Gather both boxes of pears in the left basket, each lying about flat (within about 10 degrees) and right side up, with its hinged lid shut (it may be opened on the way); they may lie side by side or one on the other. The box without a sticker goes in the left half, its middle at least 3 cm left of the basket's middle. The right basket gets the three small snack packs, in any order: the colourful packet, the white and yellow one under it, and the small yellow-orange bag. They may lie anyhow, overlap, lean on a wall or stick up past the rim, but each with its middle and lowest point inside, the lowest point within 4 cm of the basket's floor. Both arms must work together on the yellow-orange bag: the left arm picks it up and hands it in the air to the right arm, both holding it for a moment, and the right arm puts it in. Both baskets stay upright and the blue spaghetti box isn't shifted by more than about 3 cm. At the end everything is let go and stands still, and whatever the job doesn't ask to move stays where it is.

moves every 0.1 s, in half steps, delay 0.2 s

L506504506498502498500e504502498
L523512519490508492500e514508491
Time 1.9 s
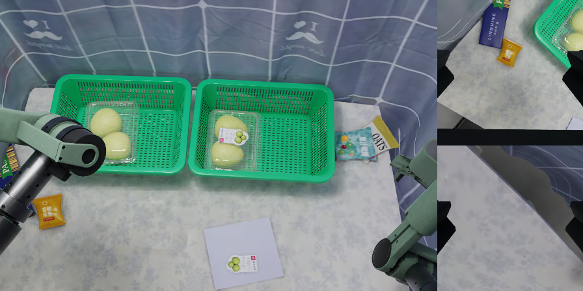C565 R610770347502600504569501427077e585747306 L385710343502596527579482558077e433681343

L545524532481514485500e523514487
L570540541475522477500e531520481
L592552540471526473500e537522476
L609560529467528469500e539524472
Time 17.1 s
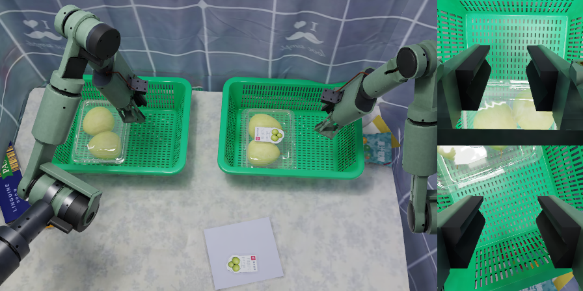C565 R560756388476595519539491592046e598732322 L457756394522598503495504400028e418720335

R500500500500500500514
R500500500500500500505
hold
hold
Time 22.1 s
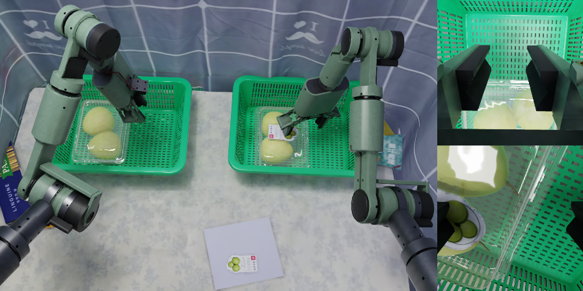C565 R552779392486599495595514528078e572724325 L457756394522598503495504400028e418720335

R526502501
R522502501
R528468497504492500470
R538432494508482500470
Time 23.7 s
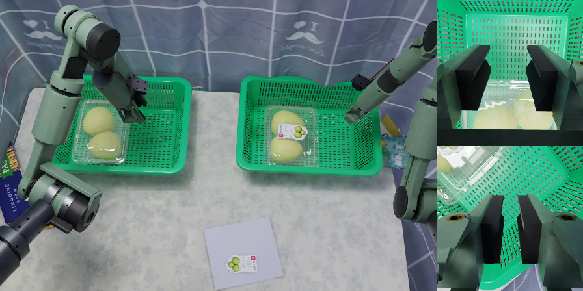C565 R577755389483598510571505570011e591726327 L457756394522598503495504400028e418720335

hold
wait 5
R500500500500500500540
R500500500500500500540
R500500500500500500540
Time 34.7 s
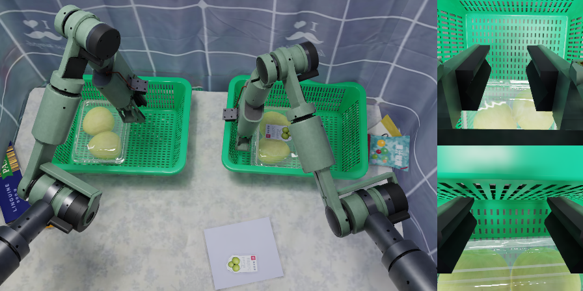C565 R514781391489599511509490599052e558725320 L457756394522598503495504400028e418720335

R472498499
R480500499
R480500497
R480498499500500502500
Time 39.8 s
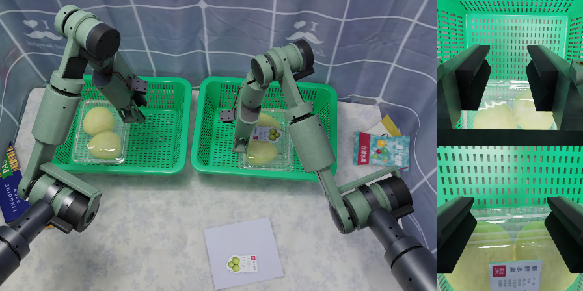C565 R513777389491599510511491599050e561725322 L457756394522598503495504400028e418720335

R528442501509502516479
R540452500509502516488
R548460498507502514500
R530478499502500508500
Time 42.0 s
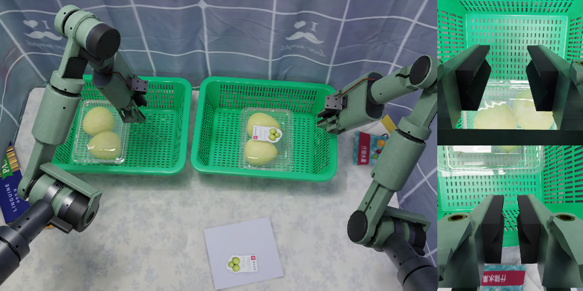C565 R560757388469592523515481597010e571734317 L457756394522598503495504400028e419720335

L520504501498500494500e510496500
L574516505493502482500e534490494
L634528502487504471500e559480487
L668532488484508465500e571476481
L657530473487508469500e563480479
L611518473491506478500e543486484
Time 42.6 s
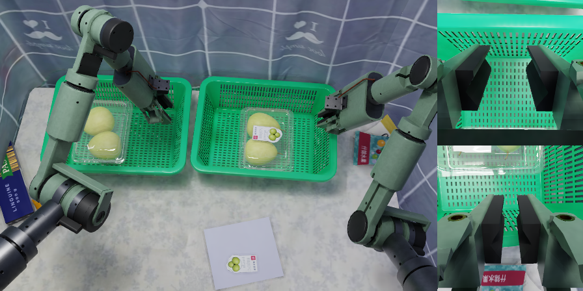C565 R560757388469592523515481597010e571734317 L476760395536593496493498400028e426717333

L547508486496504492500e518492493
L510500498
hold
hold
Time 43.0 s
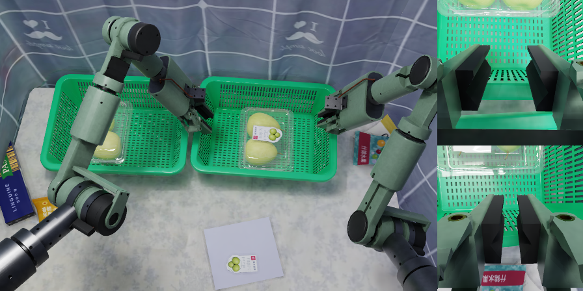C565 R560757388469592523515481597010e571734317 L495764390547587489488494401028e434715330

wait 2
R496518502e502510492
R486562509500500498500e509534472
R474612507500498496500e520558447
R466636498e523566433
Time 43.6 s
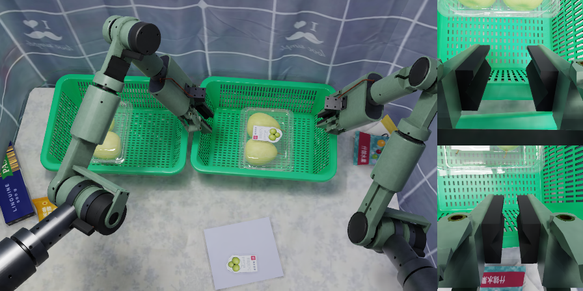C565 R560760389470592523515481597010e572736315 L496764390547587489488494401028e434715330

R465628488498498502500e521558435
R477590487e514540453
R492538492e505516480
R498508498
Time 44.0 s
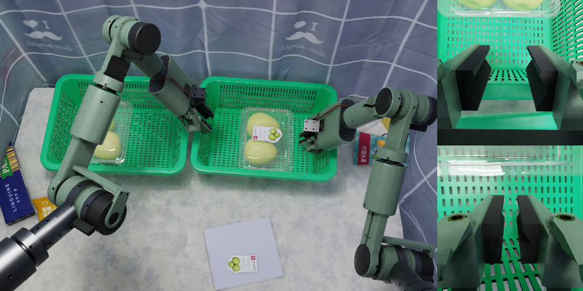C565 R553786388470593522514481597010e575747304 L496764390547587489488494401028e434715330

hold
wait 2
L510510502e500502498
L532538503e502500498
L552568502e502498498
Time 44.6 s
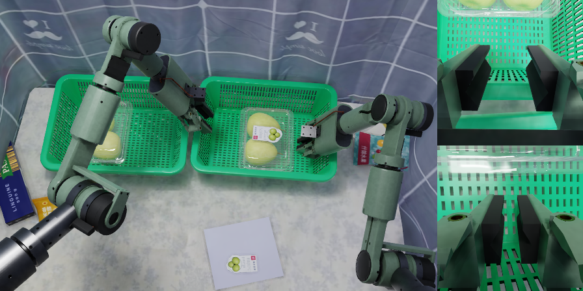C565 R553789387470593522514482597010e576749302 L496764391547587489488494401028e434715330

L560586497e504496500
L556592493e504496500
L542584494e504496500
L522556493e502500498
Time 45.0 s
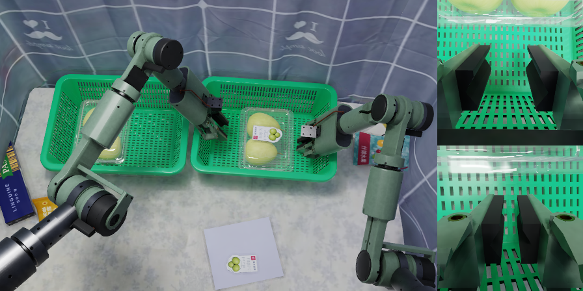C565 R553789387470593522514482597010e576749302 L506779391547587489489494401028e434714331

L508518498e500504498
hold
hold
hold
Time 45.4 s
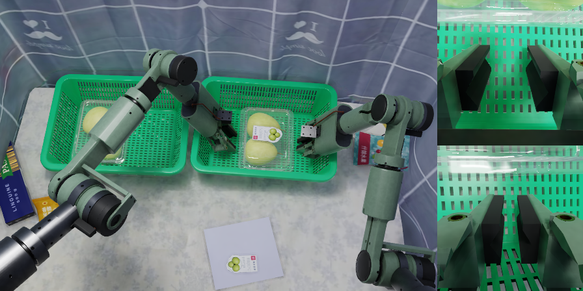C565 R553789387470593522514482597010e576749302 L510789390547588489489493401028e435712331

hold
R488500501
R476500501
R472500501
R474500503
R474498503
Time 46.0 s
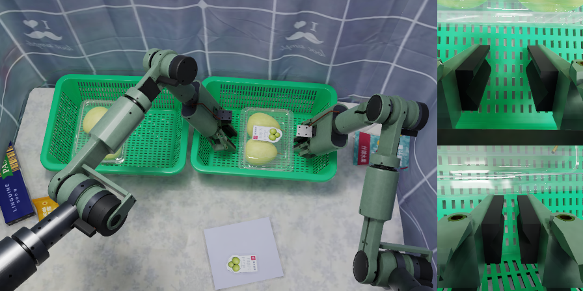C565 R549788387470593522514481597010e574748302 L510789390547588489489494401028e435712331

R474498503e504500502
R476498501e510502502
R480498501 L500498500
R490488502 L500488500
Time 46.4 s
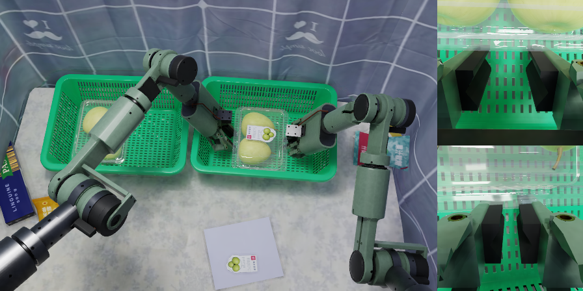C565 R544788388470593522514482597010e573748302 L510789390547588489489494401028e435712331

R496478500 L500478500e490504502
R498452500 L502452500e490502504
R498430502 L502430500
R498418502e510472540 L500420502
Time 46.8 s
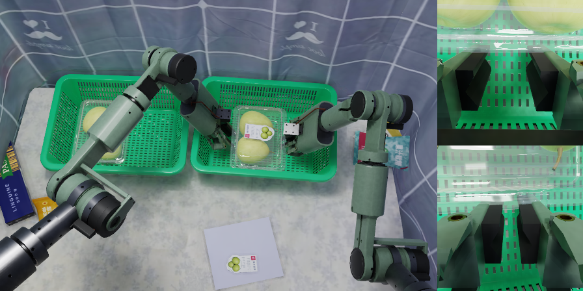C565 R543785388471593521514482597010e573746304 L509786390546588489489493401028e434712331

R500412502e512466544 L502414500
R502422502 L502422500
R498430502 L502430502
R498462502 L502462502e488490511
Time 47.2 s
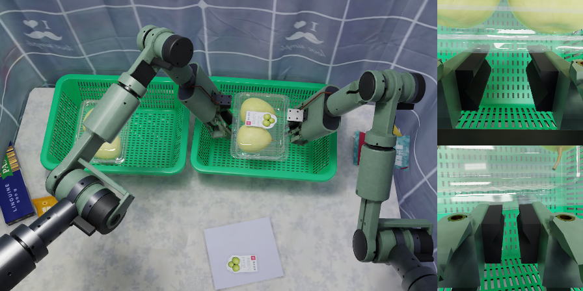C565 R543769388470593521514482597010e574741312 L509769390546588489489493401028e434709333

R500490502 L502490502e486500507
hold
hold
hold
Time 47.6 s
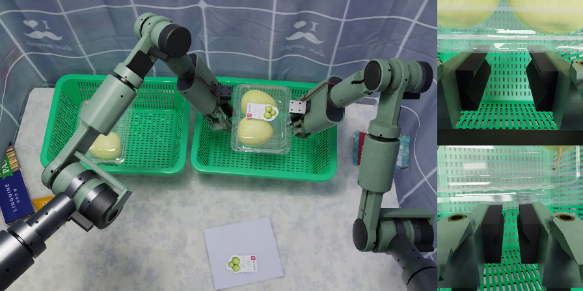C565 R543762388470593522514482597010e573737315 L509763390546588489489493401028e433706335

hold
R486500503502500504500 L492498500500498502500
R474500503 L482498501500498506500
R470500501502502506500 L478500501498500508500
R470500501502502506500 L478498501498500508500
R480500501 L486496501
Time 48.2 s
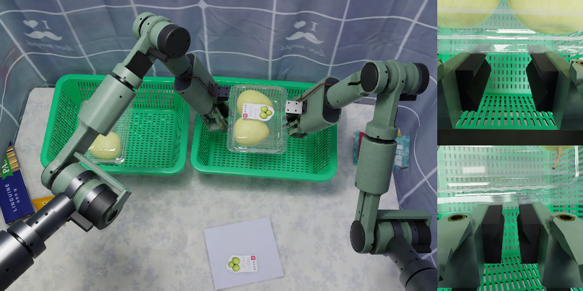C565 R540762388469592523515481597010e572737314 L506763390543590489490493401028e433707335

R478498503500500504500 L486498501500500502500e480502509
R472498503e502500500 L480498503500500504500e474502511
R468498501e504502500 L476498503
R470498503502500504500 L476498501500500502500
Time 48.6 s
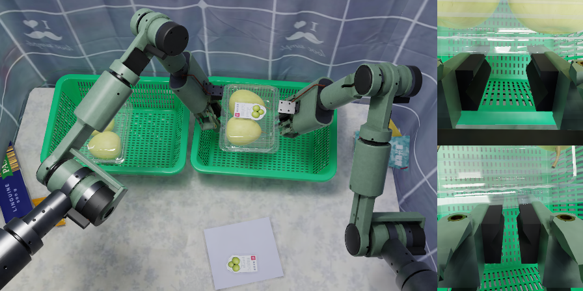C565 R535762389467591524516481597010e570738313 L502763391539591489490492401028e431706336

R472498503 L476500501500498504500
R468500501 L476498501
R468500503502500504500 L478498501498500504500e478498511
R470498503e502502498 L478500501e477494513
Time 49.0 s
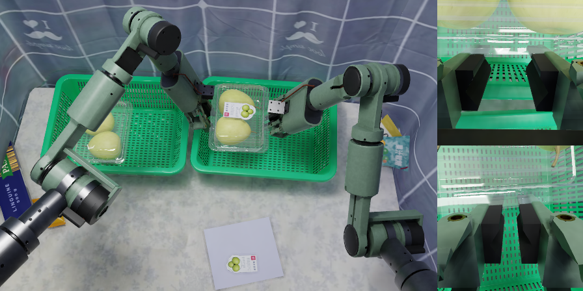C565 R530762389465591524516481597010e569738313 L496763391536593489491492401028e428707337

R470498501e504500502 L476498503500500502500
R470498501502500504500 L476498503500500504500
R470498503 L476498501
R470498503500500504500 L476496501500500504500
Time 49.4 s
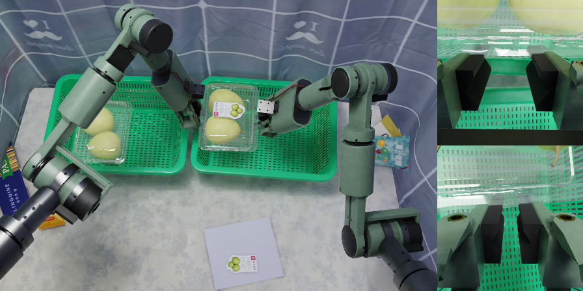C565 R524763390464590525517480596010e568738313 L490763391533594488492491401028e424707339

R468498503 L476498501
R468498501502502504500e504500502 L476498503500500504500e474498509
R470498501e508502502 L476500503e472496511
R474498503502500504500 L478498503500500502500
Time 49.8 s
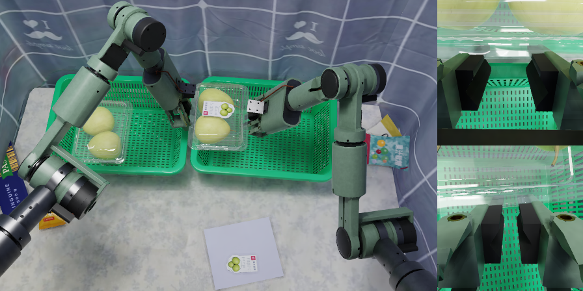C565 R518763390462589526518480596010e565737312 L484763392530595488492490401028e421708340

R472496503 L478498501500500504500
R470498503500500504500 L476498501
R468498503 L476498501500500502500
R468498503502500504500e504498504 L476500501498500504500
